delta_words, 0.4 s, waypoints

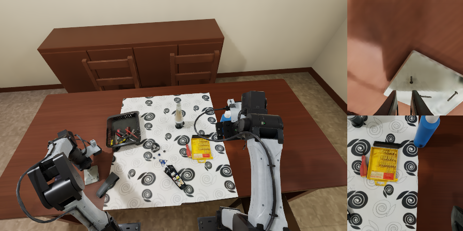R 203 550 357, -3 86 51, 99 -2 10, 97. L -467 829 338, -2 100 2, 78 3 -62, 15. Camera 876, -2 78 62, 100 3 0

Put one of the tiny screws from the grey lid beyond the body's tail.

R right 0 open 1 L right 5 down 26 near 3 tipnear 2 cw 1 tipright 1 close 1
